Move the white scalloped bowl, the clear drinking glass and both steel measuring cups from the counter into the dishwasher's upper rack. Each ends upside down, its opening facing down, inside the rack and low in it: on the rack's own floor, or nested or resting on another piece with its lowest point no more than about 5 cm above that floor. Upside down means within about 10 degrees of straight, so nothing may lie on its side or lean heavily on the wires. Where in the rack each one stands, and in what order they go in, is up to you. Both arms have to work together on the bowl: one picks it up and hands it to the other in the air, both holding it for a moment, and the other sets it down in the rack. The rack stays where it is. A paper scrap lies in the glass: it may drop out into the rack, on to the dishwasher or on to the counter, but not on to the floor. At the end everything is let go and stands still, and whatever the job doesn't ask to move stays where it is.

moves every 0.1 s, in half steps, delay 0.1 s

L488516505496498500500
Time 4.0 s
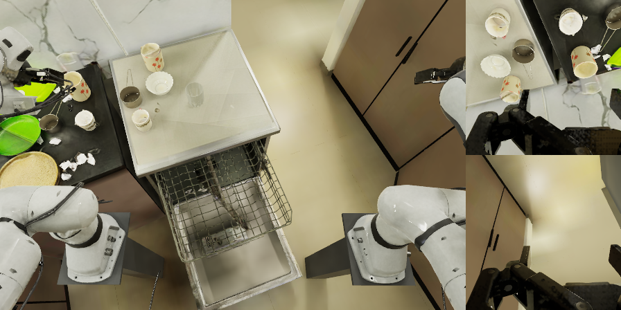C565 R639668387500587549400500501088e619625237 L371671387500589546400500500087e381624239

L478534510493498500500
L454566524486494501500
L441584533483492502500
L427600538477492503460
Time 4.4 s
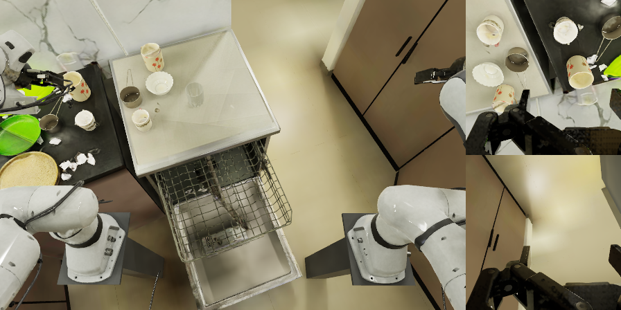C565 R639668387500587549400500501088e619625237 L365680390499592539400500497087e382618246

L426602540476492502460
L421604540476492502460
L422606542476492502460
L423606541476490502460
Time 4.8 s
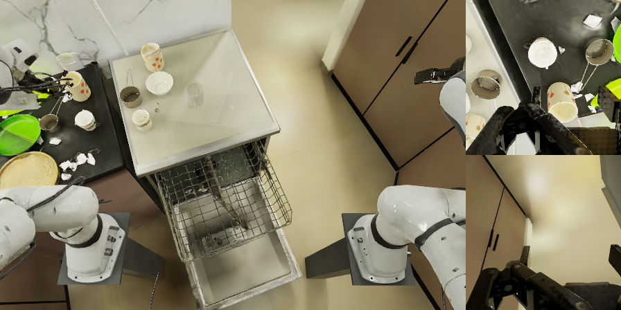C565 R639668387500587549400500501088e619625237 L350703396496598522400498491061e380603273

L423606541476490502469
L433594540479492500478
L439584536482494499488
L457558526487496499500
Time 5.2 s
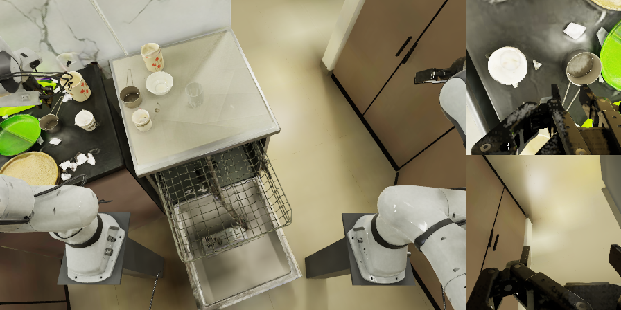C565 R639668387500587549400500501088e619625237 L335724403494600504401495484027e377598304

L471540518490498501500
L490514508
hold
hold
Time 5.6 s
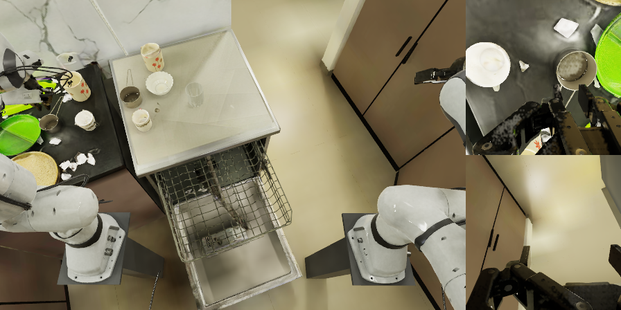C565 R639668387500587549400500501088e619625237 L330731406493600498402493483025e377600318

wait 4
L500520500
L499540502
L495578504
L493600508
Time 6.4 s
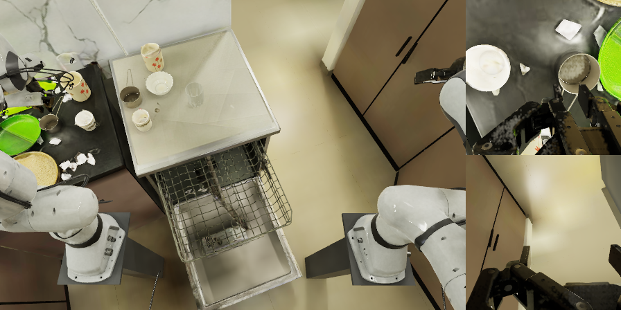C565 R639668387500587549400500501088e619625237 L330736406494600498402494483025e377601322

L495602509
L496590507
L495560504
L494544503
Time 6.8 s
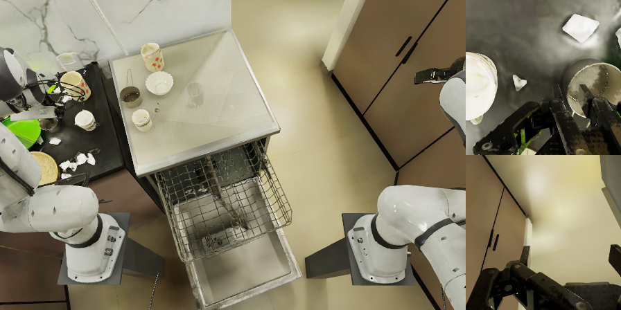C565 R639668387500587549400500501088e619625237 L329755407494600498402493483025e376607337

L498520503501500498474
L498508503501500498474
L499502502502500501477
L500502500500500500486
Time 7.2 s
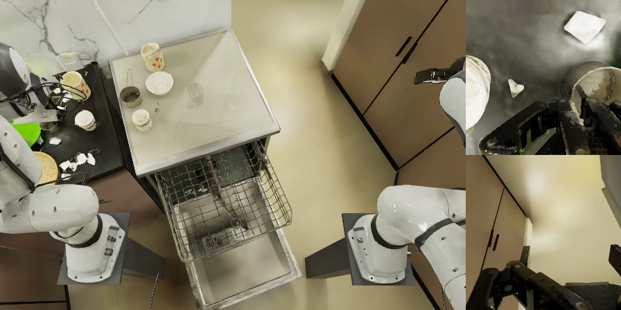C565 R639668387500587549400500501088e619625237 L329759407494600499402494483010e375609341

L503502499500500500493
L503502499500500500493
L502502501500500500493
hold
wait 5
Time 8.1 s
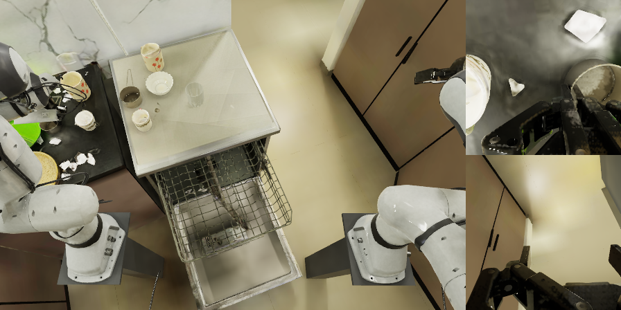C565 R639668387500587549400500501088e619625237 L329759407494600499402494483007e375609341

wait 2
R481506509498498503500 L499480497
R463514520498498508500 L499458497
R427528538494494515500 L501410498
R407534552493492519500 L504380498
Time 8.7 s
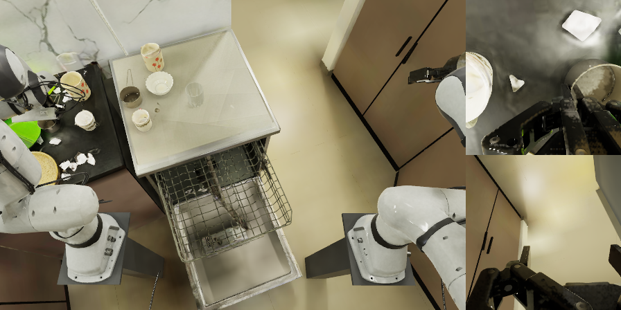C565 R633671389496588547400496500088e621622240 L329753407494600499402494483007e376607336

R388538562491492523500 L528366496497496494493
R384540564492492525500 L548372493495492485493
R376542557491490527500 L590402497492488474493
R375542552489488531500 L619430498491484464493
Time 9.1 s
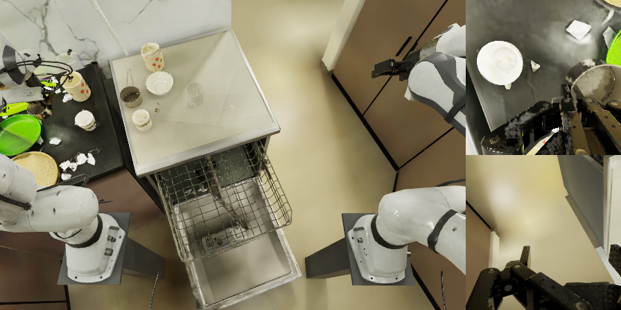C565 R611679400478589541402479494088e629610255 L336728407501600497402500479007e377600318

R374540545490488533500 L643466498489484459493
R374540542489486535500 L642480499489482459493
R370542533488486537500 L643484498490482457493
R366540528486484540500 L646482500492482458493
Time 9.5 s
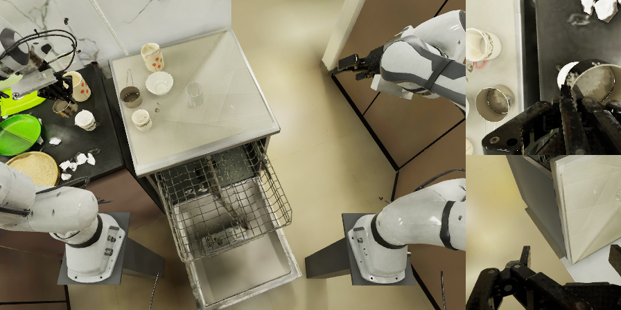C565 R584688408455584530411456489088e635601277 L364721406529595491409525466006e379599313

R368538520486484543500 L644480499490480457493
R366540515487484546500 L644480499490480457493
R365540505486484547500 L643480500492482458493
R365538502485482549500 L643484500492482458493
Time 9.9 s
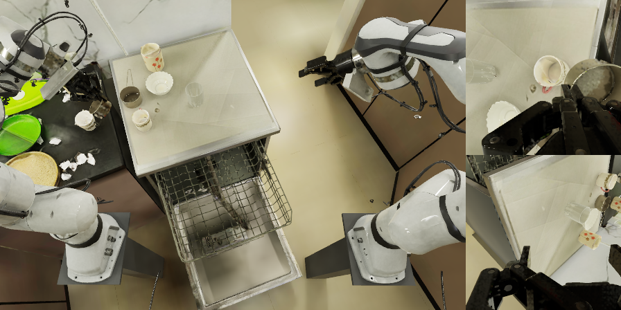C565 R556697410428568514430430486088e630598301 L394717405558581490426546451006e380599314

R367536494484482551500 L645484501490480457493
R367536490484482551500 L642482502490480457493
R368538483484482551500 L642480502492482458493
R368536481482480550500 L643480500492482458493
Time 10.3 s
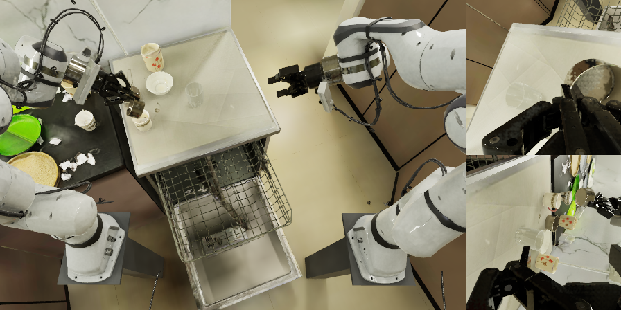C565 R528705407408539496462408490088e612602321 L424714405580560494450560438006e383599317

R380534483483482548500 L642482502492480458493
R392530486486484543500 L641482504492480458493
R424520491491490532500 L641482504492480458493
R447510495493494519500 L641482504492480458493
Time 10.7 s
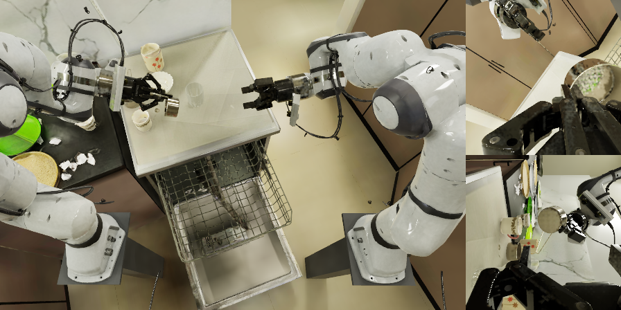C565 R507711402402509482491400497088e594614339 L450711404593537501475565429006e387600321

R481500501498498508500 L628482503493480461493
R496496502 L616482503495482465493
L580486505498486476493
L554490506498492483493
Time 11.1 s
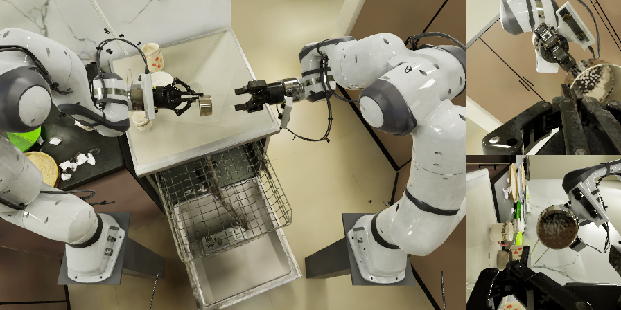C565 R500712402402500480500400500088e591619343 L479708404599509513504563422006e395603329

L521490508500496493493
L506492506
L498496503
L500492504
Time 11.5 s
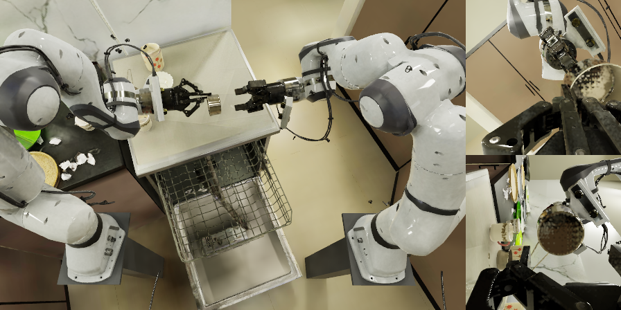C565 R500712402402500479500400500088e591619344 L483708404599505515509561422006e398605331

L501492503
L501492503
L499494502
L499494502
L499494502
L501492503
L500492504
L501494503
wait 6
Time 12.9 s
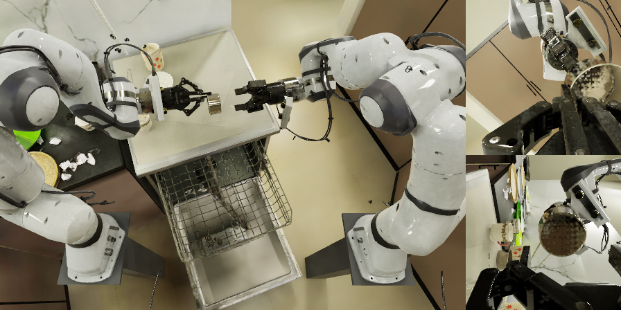C565 R500712402402500479500400500088e590619343 L483707405599504516510562422006e398605331

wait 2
R478502494
R455502490
R431504487
R424506488
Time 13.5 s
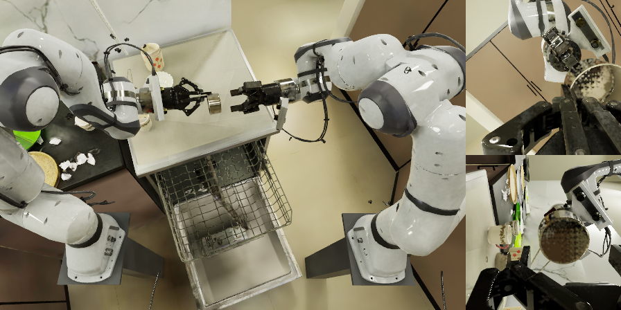C565 R494712400402500479500400500088e589619343 L483707405599504516510562422006e398605331

R440504492
R455502494
R481500501499502502460
R494502503499502502460
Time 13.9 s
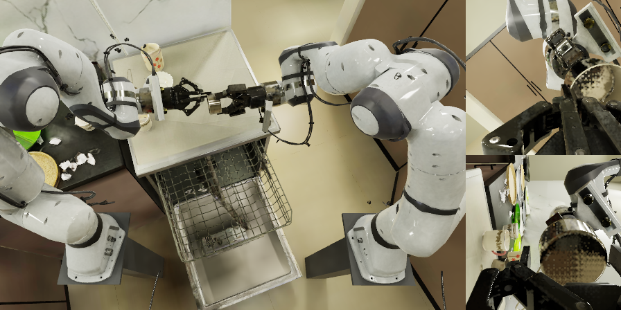C565 R483712398402500479500400500086e586621342 L483707405599504516510562422006e398605331

R501504503499502502460
R499500502499500502460
R500502500500500500460
R500502500500500500460
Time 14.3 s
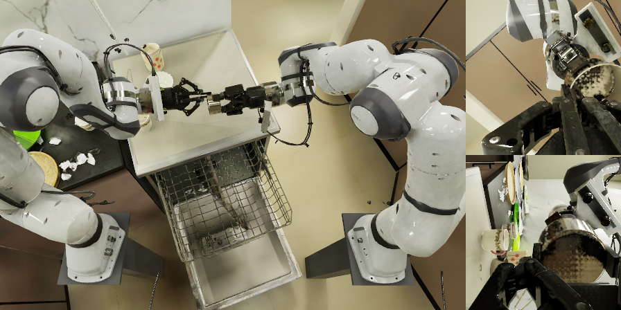C565 R483712398402500480501400500067e585621342 L483707405599504516510562422006e398605331

R498502499500500500460
hold
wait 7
L500500500500500500519
L500500500500500500519
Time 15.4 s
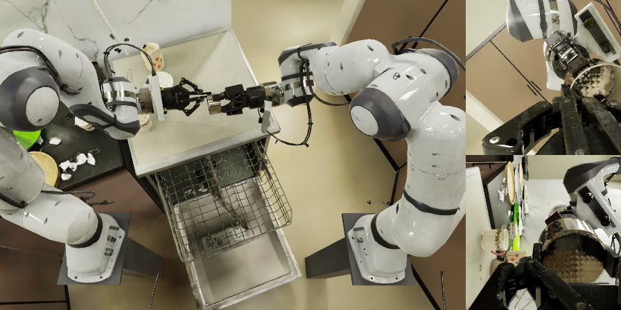C565 R483712398402499480501400500067e585621342 L483707405599504516510562422007e398605331

L500500500500500500519
R502498504 L496504502500500500510
R505494507 L496506500
R504494505 L497506501
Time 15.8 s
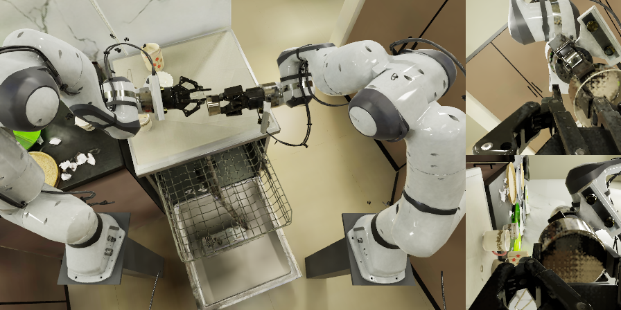C565 R483713398402500480500400500067e585622342 L484706405599503515510562422026e398605331

L498506499
L498506499
L498506499
L498506499
L498506499
L498506499
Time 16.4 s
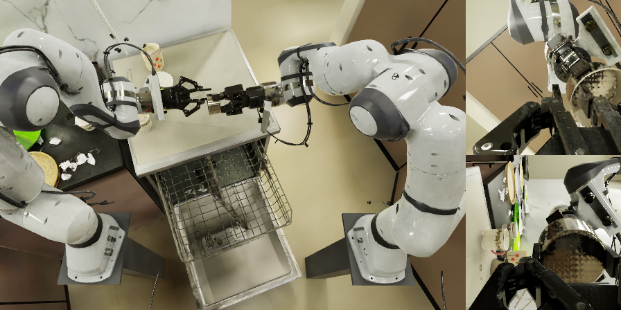C565 R483713398402500480500400500067e585622342 L484706405599503515510562422026e397605331

R523502500 L474504497
R546504501501500498490 L451500492
R534530457512494484490 L410504499500500516500
R504556410523486469490 L389510504499502530500
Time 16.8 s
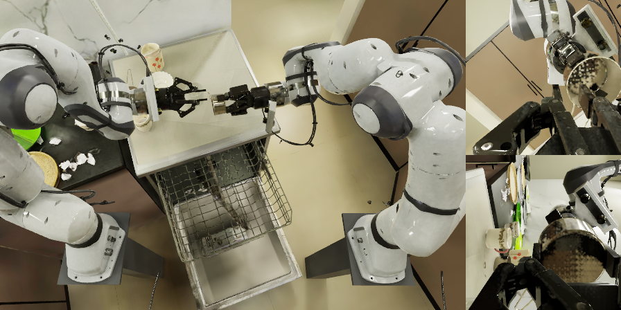C565 R489714398402502479498400498067e586620341 L477708404599505515509562422026e395604330

R468574372530482457490 L380518523498504547500
R467574374531484458490 L383526529495506555500
R476574382530486460490 L387534538496504562500
R476576379530484460490 L387528538497504561500
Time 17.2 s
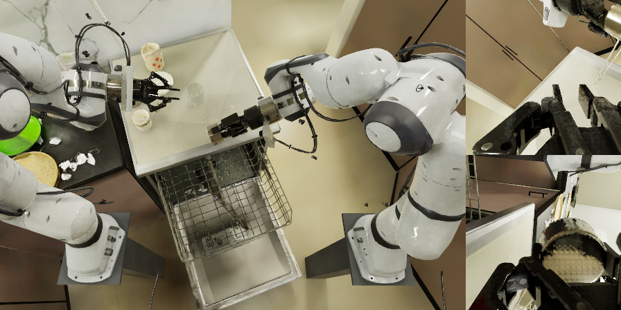C565 R484729373410534471472407477067e585614330 L452713410591539513485561422026e389600320

R472576377531484458490 L382532535497506561500
R471574379530484460490 L382532535494506561500
R476580382529486459490 L383530538496504562500
R475586388529486459490 L384530536497504561500
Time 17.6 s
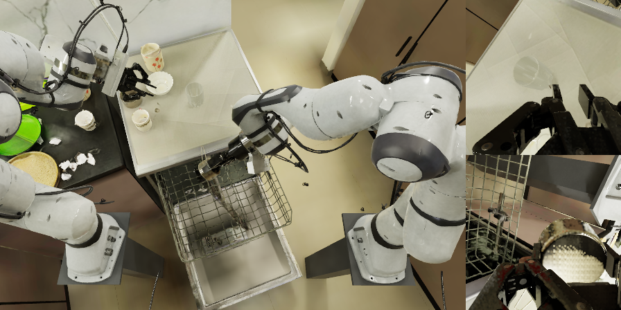C565 R479744347429564472452426453067e580613318 L428720417566575509458546422026e387599317

R473600399527488458490 L381532537497504561500
R476610407525490457490 L380532539496504562500
R483626430522496458490 L390528538496502558500
R485632443520500461490 L399524534498502552500
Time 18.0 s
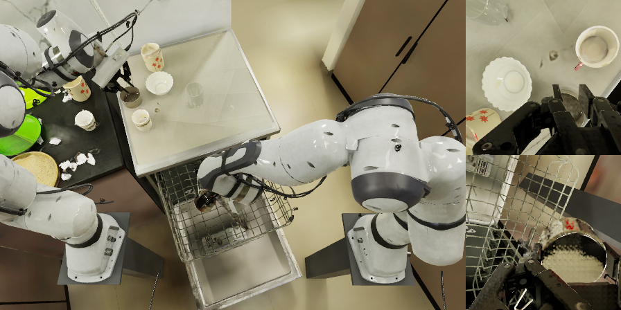C565 R476765326454587481438453436067e566622308 L404726425528596506440522423026e387600321

R493642461517502463490 L426518524499502537500
R496644475515504467490 L450512517499500525500
R497646489512508468490 L482504508500500512500
R497646494511510469490 L493500505
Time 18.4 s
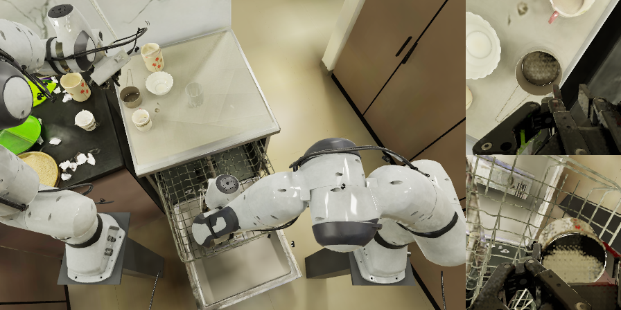C565 R476795317478597492428478434067e551643295 L390730429505600504435506424026e387601325

R498636496509510473490
R498626496510508476490
R497588498506506482490
R494558499504504489490
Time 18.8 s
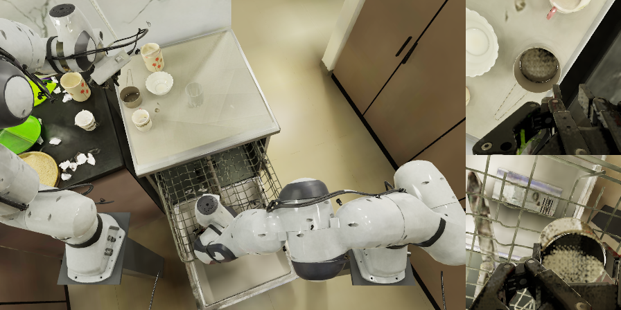C565 R477822315497600499422497438067e544666285 L390730429504600504435506424026e387602326

R494520499
R496504502
hold
hold
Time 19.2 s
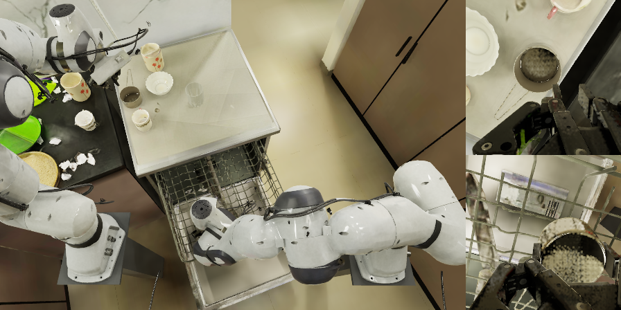C565 R476826315500600500421500439067e543674283 L390730429504600505435506424026e387602326

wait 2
R504520500 L499520502
R509540501 L501540503
R512564500 L500578507
R509570501 L503600511
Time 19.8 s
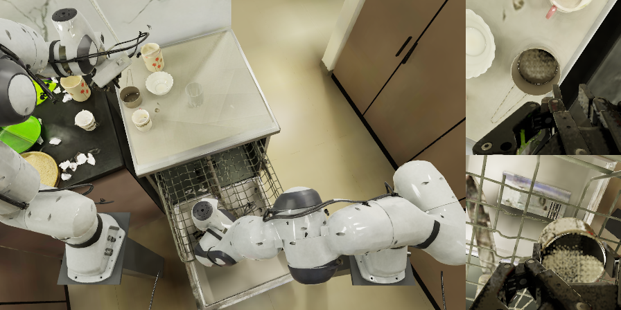C565 R478831315501600500421500439067e543677284 L390735429503600504436506424026e388603329

R502554501 L504600509
R497536501 L506588510
R494514499 L504558509
R497504498 L502544508
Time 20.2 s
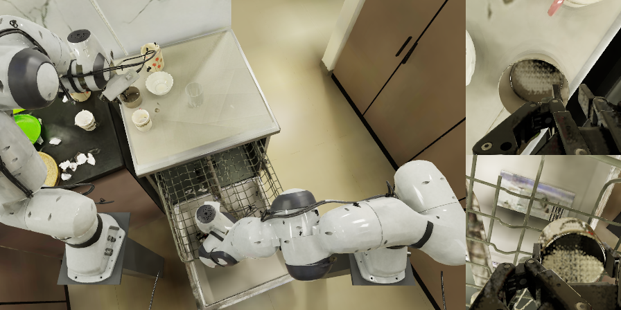C565 R479841315500600500421500439067e543686286 L390754430503600505436506424026e391609341

R498500499500500500520 L501520505499500497474
R500500500500500500520 L501506503499500497474
R500500500500500500520 L501500503500500500476
R500500500500500500513 L503500499500500500486
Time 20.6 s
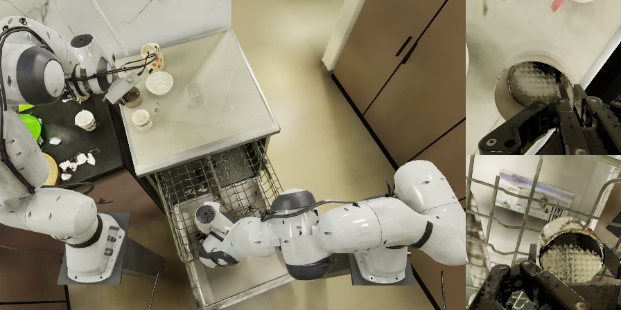C565 R479841315500600500421500439079e543687286 L390757431504600505436506424009e392612345

L503500499500500500495
L498500499500500500495
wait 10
R500480500 L502480501
R500458500 L502458501
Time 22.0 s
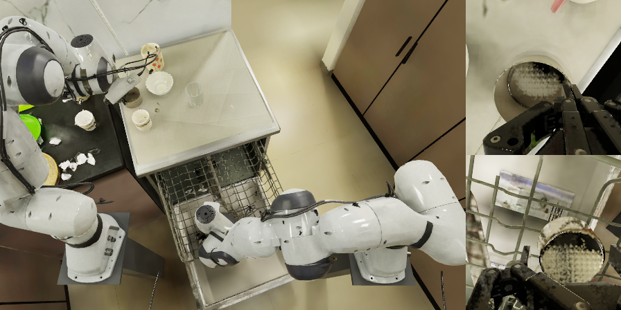C565 R478841315500600500421500439087e543685286 L390757431504600505436506424004e391611344

R502414501 L501414498
R504386500500496500500 L500388496
R505366503497490505500 L522374485499498490496
R503360506496484511500 L544376477498496480496
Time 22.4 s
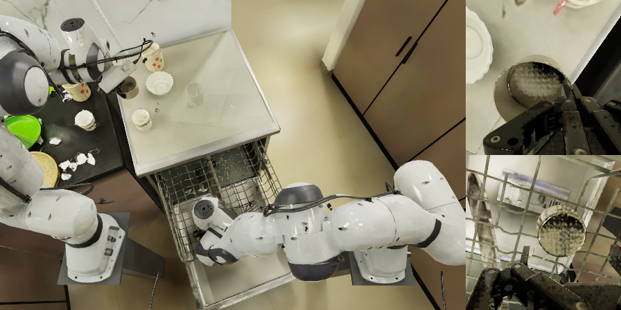C565 R477823316499600500422499437087e544669286 L391739431505600505436507424004e389605333

R504362516493480519500 L582412462500494461496
R505364519491480520500 L609442452500492449496
R511368532488486525500 L626482446502490441496
R515370541485490526500 L627494449502490441496
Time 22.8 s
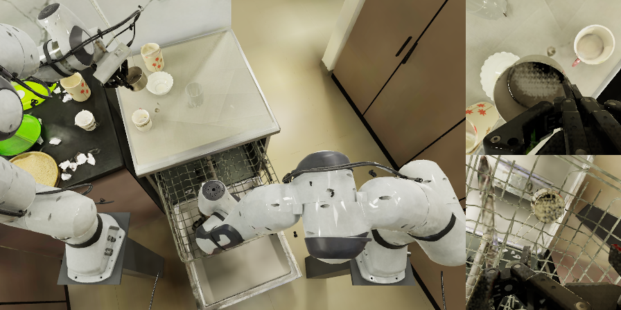C565 R477794319486599494432486428087e551643295 L409722423533594506445524420004e387599318

R524378558482494531500 L629496450503490439496
R527384565478500534500 L624494450504490442496
R534396580475506539500 L623492452504488442496
R540404586473510538500 L624492450502488441496
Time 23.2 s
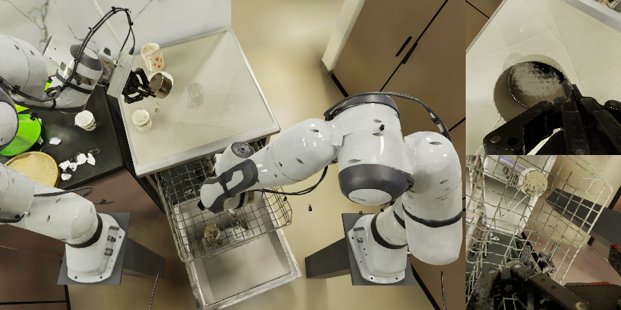C565 R480772330468593483438466430087e565624314 L432721413564576509462542418004e387598314

R543414592470516540500 L623494452504488442496
R544418595468518539500 L622496453504488442496
R546424596468520539500 L624496454504488442496
R546424599468520539500 L621496455504488442496
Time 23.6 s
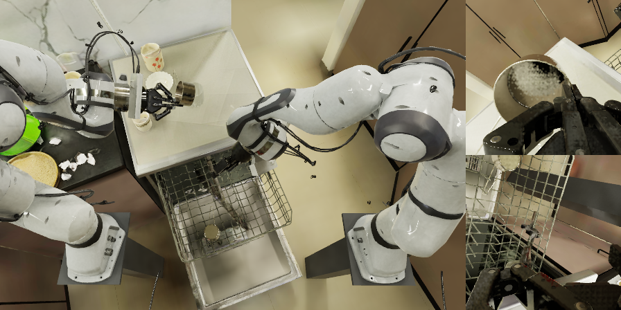C565 R490751353438572469445432450087e586614330 L461718401591538517493554416004e391600318

R545422598470520540500 L609498460502488448496
R546422599468520539500 L600498464502490453496
R544422602469522537500 L570498476501492466496
R543422604469522537500 L548500486501494478496
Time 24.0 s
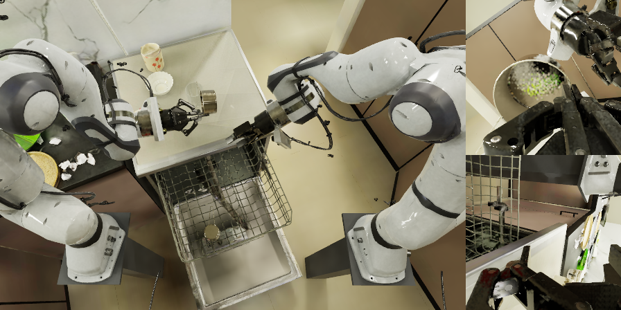C565 R500734374417544467462410477087e598612338 L482717391597503523518553417004e399605330

R541426605468520539500 L519498499501496491496
R542426606468520539500 L508498502
R513434593473520535500 L500502504
R481440572476518530500
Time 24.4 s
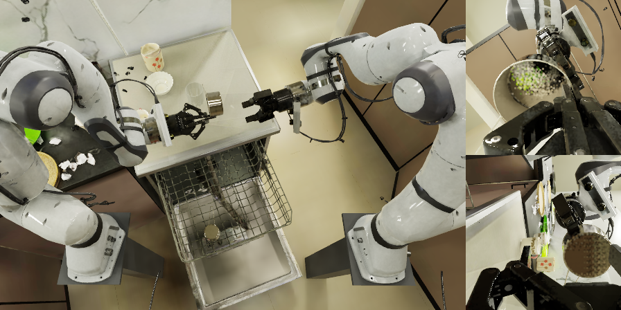C565 R509718396404512474487401503087e605615346 L487717390597497525523551417004e402607335

R450468531486508515500
R451490508497504505500
R473500498
R490500501
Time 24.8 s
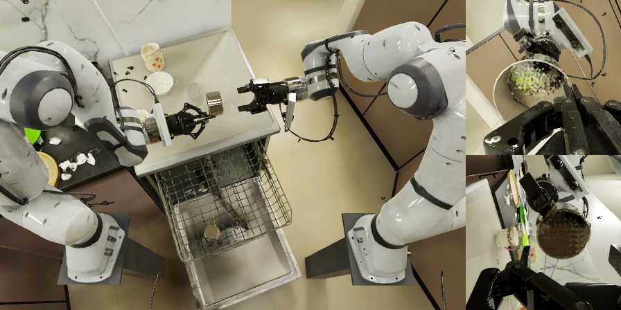C565 R502712402402500479497401512087e605619350 L487717390597497526524551418004e402607335

R502500504
R502500504
hold
hold
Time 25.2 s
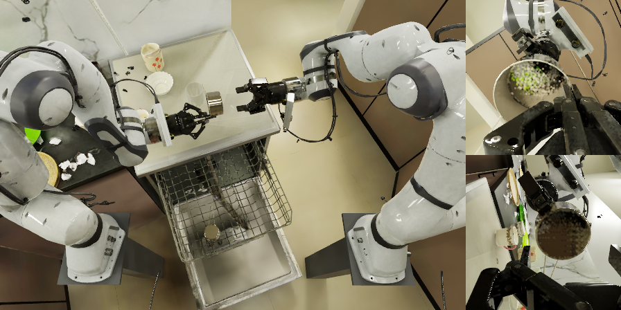C565 R501712402402500480497401512087e604619350 L487717390597497526524551418004e402607335

hold
R478502494
R456502488
R433504484
R426504487
R441504493
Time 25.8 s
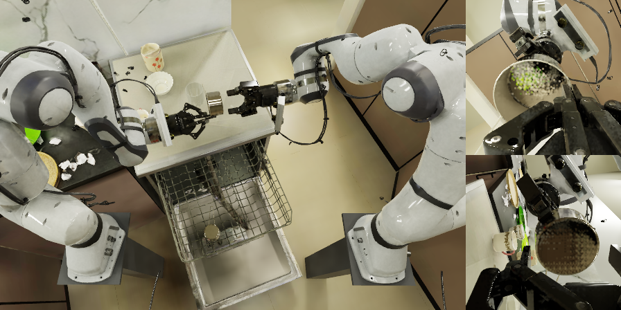C565 R492712399402500479497401512087e601620350 L487717390597497526524551418004e402607335

R454504496
R478500501500500500460
R494500503500500500460
R502500504500500500460
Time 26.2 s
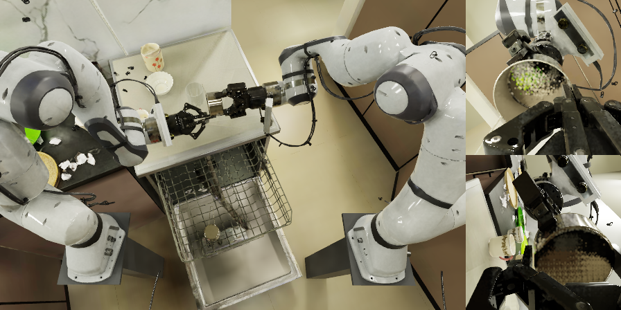C565 R484713398402500479497401512083e598621351 L487717391597497526524551418004e402607335

R502502501500500500460
R502502501500500500460
R502502501500500500460
hold
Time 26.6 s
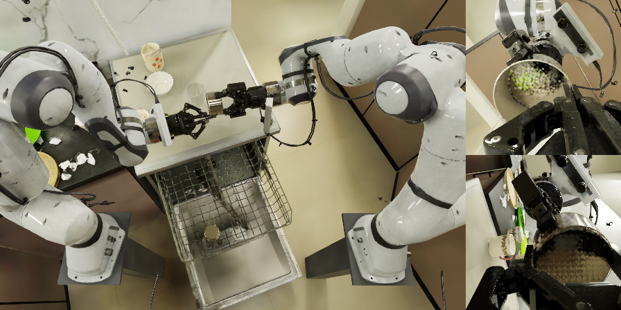C565 R484713398402500479497401512081e598621351 L487717391597497526524551418004e402607335

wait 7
L498498499500500500522
L498498499500500500522
L498498499500500500521
R495492497 L499508502499500502512
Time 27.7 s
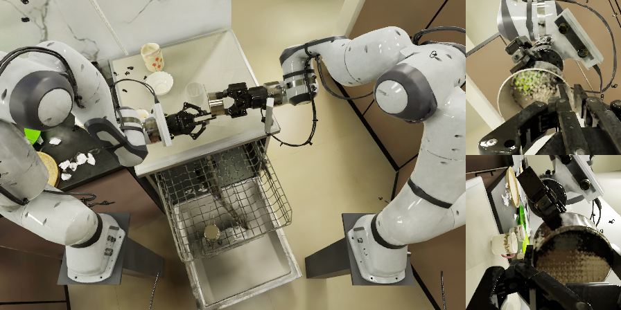C565 R485714399402501480497401512081e598622351 L487716390597496526524552418018e402607334

R495494497 L499508502
L501506503
L501506503
L501506503
L499506502
L499506502
L500506500
L500506500
R522502501 L481506496
R545502503501500498490 L461508491
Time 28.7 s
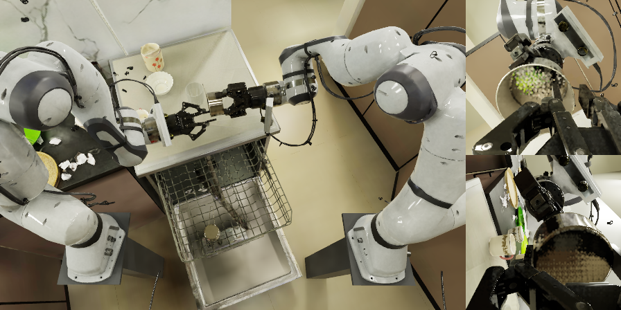C565 R485713398402500479497401512081e599621350 L486717390597496526524551418026e401607334

R550524458505496480490 L433504503498506515506
R537544413511492462490 L424500518497510526506
R515560372515492446490 L438494554494516543500
R509558369515492446490 L458496568493520552500
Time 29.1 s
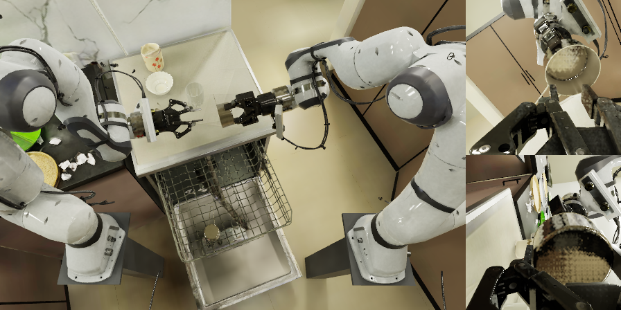C565 R494720387405519477479403507081e601614343 L473717392597509521514553416032e396604329

R516564370515492446490 L470502582493522556500
R516566373515490446490 L468500579491522555500
R515568375518490446490 L461508575491520555500
R513570375518490446490 L463508580493520556500
